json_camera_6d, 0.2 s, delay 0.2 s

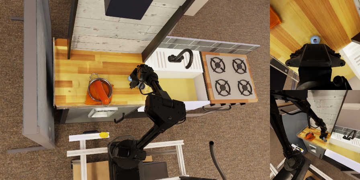R 1 -40 941, -25 18 95, 54 -79 29, 36. Camera 850, 34 -30 -89
{"arm": {"position": [0.001, -0.040, 0.941], "rotation": [-0.802, -0.588, -0.102, 0.541, -0.789, 0.293], "gripper": 0.036}}

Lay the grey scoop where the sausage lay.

{"arm": {"position": [0.013, -0.049, 0.906], "rotation": [-0.803, -0.589, -0.095, 0.540, -0.785, 0.305], "gripper": 0.049}}
